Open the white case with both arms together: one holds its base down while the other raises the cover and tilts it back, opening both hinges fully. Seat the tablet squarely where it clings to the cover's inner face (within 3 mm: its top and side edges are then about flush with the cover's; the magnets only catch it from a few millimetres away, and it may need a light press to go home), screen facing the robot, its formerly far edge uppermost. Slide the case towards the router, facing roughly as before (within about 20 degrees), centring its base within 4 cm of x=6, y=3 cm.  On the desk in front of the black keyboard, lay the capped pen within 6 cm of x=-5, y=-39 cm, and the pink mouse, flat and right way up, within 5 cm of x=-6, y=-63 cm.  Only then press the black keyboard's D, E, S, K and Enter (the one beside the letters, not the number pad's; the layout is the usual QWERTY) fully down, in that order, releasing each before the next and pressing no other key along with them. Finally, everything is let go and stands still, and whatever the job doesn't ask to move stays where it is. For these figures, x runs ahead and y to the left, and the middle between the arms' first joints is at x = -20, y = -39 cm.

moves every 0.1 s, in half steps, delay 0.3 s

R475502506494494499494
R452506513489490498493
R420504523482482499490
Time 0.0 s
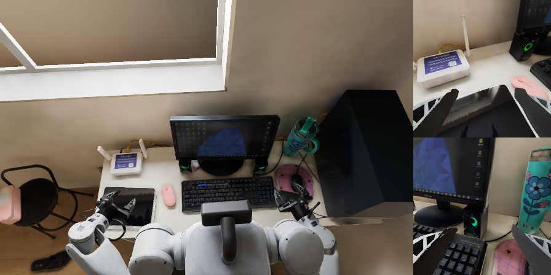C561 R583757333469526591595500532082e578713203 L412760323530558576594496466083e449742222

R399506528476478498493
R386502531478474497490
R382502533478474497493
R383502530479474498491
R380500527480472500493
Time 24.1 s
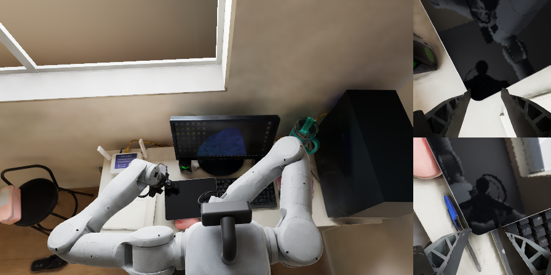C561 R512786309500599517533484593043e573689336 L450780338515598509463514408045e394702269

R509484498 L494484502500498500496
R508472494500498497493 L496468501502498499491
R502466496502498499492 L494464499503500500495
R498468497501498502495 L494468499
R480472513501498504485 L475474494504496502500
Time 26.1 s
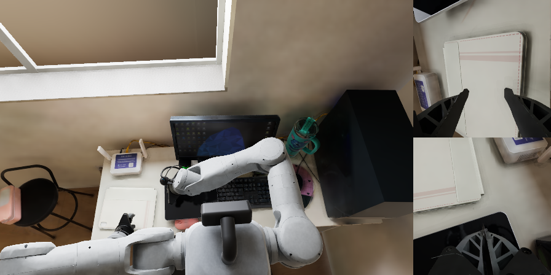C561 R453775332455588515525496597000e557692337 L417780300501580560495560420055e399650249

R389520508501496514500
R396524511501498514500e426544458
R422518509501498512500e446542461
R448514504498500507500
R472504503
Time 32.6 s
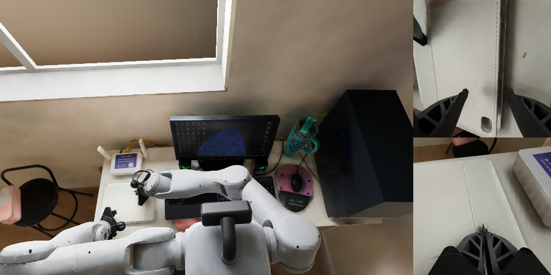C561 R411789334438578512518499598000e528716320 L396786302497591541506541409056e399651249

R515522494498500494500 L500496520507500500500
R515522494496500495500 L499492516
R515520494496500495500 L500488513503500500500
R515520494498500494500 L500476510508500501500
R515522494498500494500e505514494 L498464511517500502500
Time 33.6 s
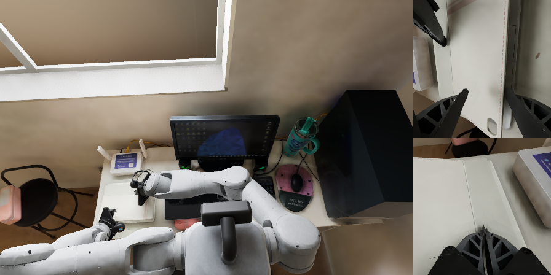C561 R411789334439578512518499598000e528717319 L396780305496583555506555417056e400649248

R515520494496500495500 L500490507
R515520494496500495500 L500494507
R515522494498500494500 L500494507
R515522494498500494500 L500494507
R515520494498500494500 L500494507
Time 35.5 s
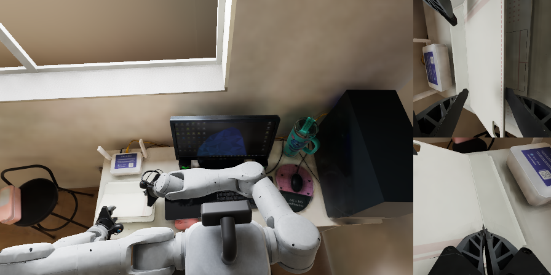C561 R426782330440579513520499598000e543719325 L397776308500577564500564423056e401648248

R527512400e503514490 L515512496500506500500
R500526413 L514510495500506500500
R482536429498498497500 L512508496502506499500
R465540466 L508510494
R457542492e451494494 L507510492499502498500
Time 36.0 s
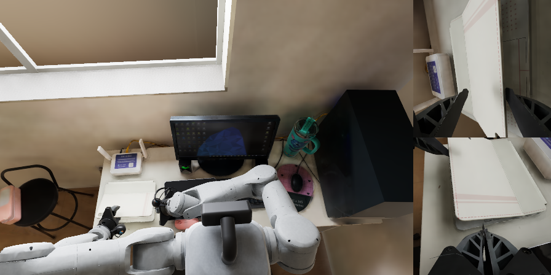C561 R440780312442580513520499598000e555724324 L400777308504575566495566425056e400650249

R470536507e464486502 L504508492
R485528506 L501506492
R501524504500500497500 L502506493
R510520503501500494500 L502506493
R514520502500500493500 L501494502
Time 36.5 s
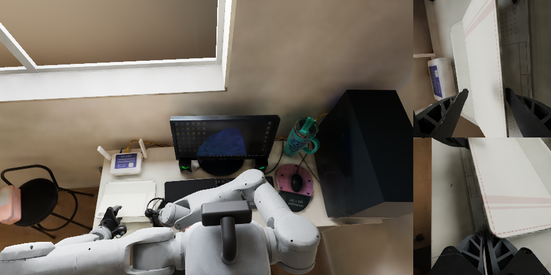C561 R432790303442581511519500598000e545727320 L402777309506574567493568427056e399651249

R517522502500500493500 L499484508
R517522502498500494500 L496460525
R516520501498500494500 L496442535
R516520501498500494500 L495422554505502504500
R516522501498500494500e499490508 L495414564505502504500
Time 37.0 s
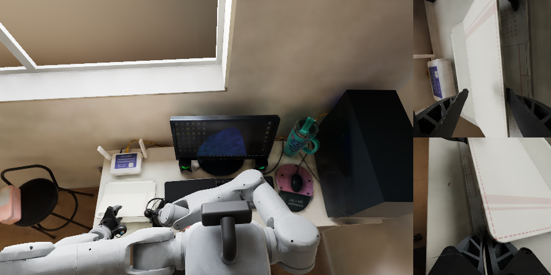C561 R431792303443581512519499598000e544726320 L402776309507575566494566425056e400649249

R516520501498500494500e499490508 L492414573
R516520501500500493500 L493418578
R517520500500500493500 L493428588e518478501
R516522498500500493500 L492436593e506490508
R518520497500498493500 L492452596
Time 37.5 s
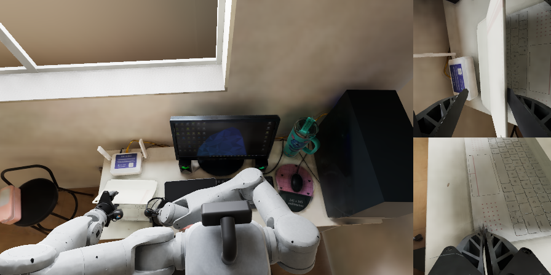C561 R431792303442581511519500598000e543725321 L402759322507575566493566425056e408638246

R516520495498498494500 L493464600
R516520495 L495480604
R515520494 L497492602
R517520492498498494500 L498506594
R517520492498498494500 L498516584
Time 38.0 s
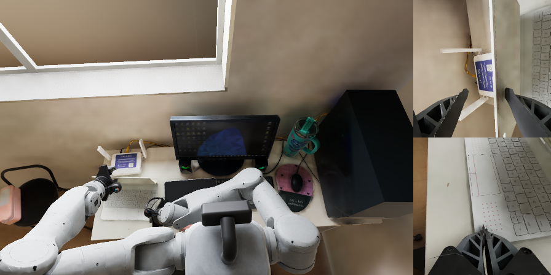C561 R431791303443581511519500598000e543725321 L401747345506575566492567426056e407639249

R517520492498498494500 L498522567
R516520491498498494500 L498524554
R516520491498498494500 L498518541
R517520492498498494500 L500510533
R517520492498498494500 L500504523
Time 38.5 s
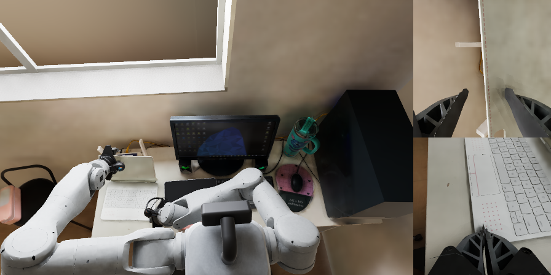C561 R431792303443581511519500598000e543725321 L400749366506574567492567426056e397653257

R516520491498498494500 L500500517
R516520491498498494500 L499500508
R517520492498498494500
R517520492498498494500
R516520491498498494500
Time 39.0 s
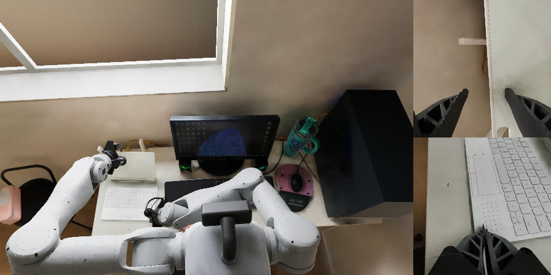C561 R431792303443581511519500598000e543725321 L400751372506574567492567426056e394661260

R516520491498498494500
R517520492498498494500
R517520492498498494500
R516520491498498494500
R512516493 L499498498
R511510494499500496500 L499496496
R510496497499498496514 L499486486499498498500
R508484501500496497507 L499476476498498497500
R516456511504492495506 L502472456494498495500
R521432514504490492500 L504474439490494490500
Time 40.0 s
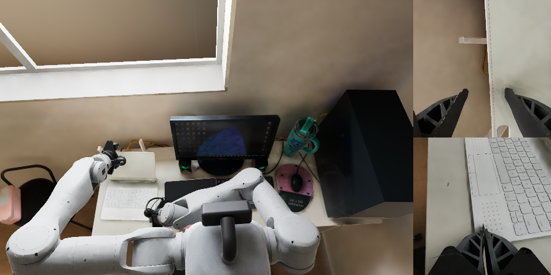C561 R431791303443582511519500598002e543724321 L399751372506574567493567426056e395660259

R538426527507486490510 L518496424489492486500
R555434536508482487508e525412554 L529516416487490482500
R572450553510480483512e540396557 L540536407483488480493
R589464568514478482509 L543542408483488480493
R599476568511480482513 L546548405482488479493
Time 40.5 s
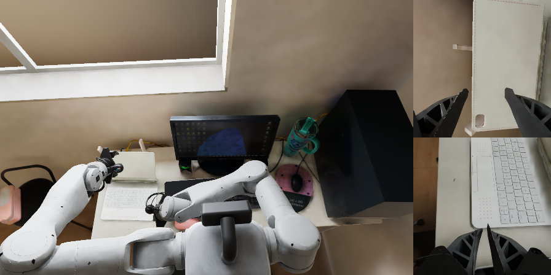C561 R439780305450586507508497600015e547716327 L402748357511578561504561421056e400648254

R599476568510480480509e559398526 L546546405482488479500
R599476568510478480512e552382519 L550546407483488478500
R601476574514478479508 L552548409483488478500
R603482568512480479508 L562548416483488480500
R604486562510480480500 L572546423483488480500
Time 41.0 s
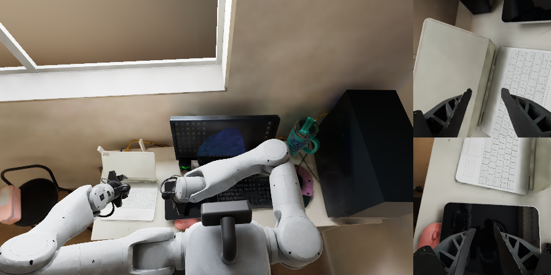C561 R460773318463593505489491599032e559694336 L412759336519584551521547415047e403643251

R609496558513480480500e533396480 L584544429484490479500
R611504552512480479500e525404476 L590546433486490481500
R615508546509480478500 L589544438486490481495
R608510541508482481500 L588540441486492481495
R583510530506486485500 L566530455489494486500
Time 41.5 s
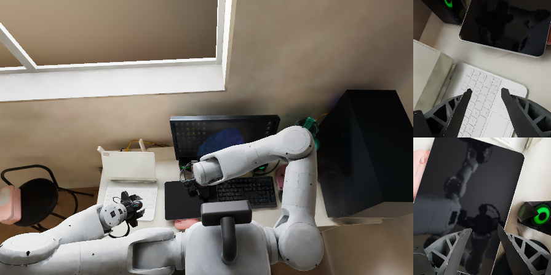C561 R486770334478597507467485593043e571668335 L428771315529586542537530412046e403644252

R557506520504490489500 L549520466492494489500
R527502510504496495500 L524510482495496494500
R510500503 L512502493
L504500499
hold
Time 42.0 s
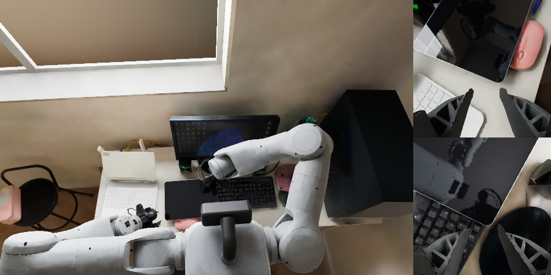C561 R510772343492599511450486585043e576656331 L446780303537586536547516413042e398652255

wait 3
R498508501 L508506497
R497518502 L515512496
R497526500498498501500 L518516494500498500500
R497526500498496501500 L521516494
R498520501 L515516496
R498516501 L507514500
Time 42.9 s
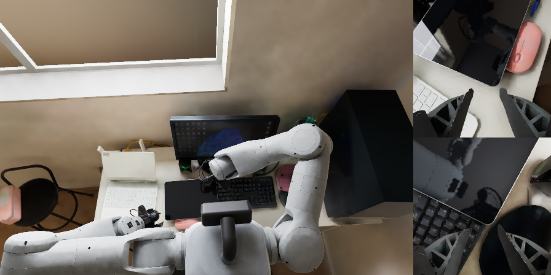C561 R510774343491599512450485585043e576657331 L449782302537586535548515413042e397655255

R498516501 L500518503
R498518501 L501520504
R496514501 L504514505
R494510499 L505508506
R494504495 L505502506
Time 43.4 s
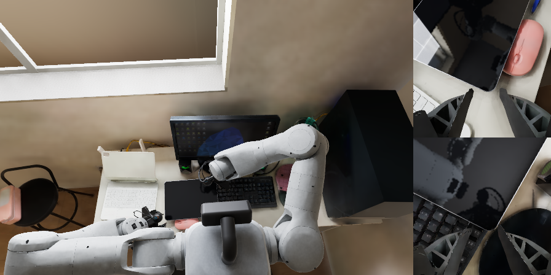C561 R510779344491599512449486585043e575660332 L451786302538586535548515414042e395660256

R492502493e486496501 L508498507
R488500491e486494501 L510496507502500496500
R490500490498498501500 L514494509
R489500486497496502494 L513492510503500498494
R487498482495496504494 L518490511504500495494
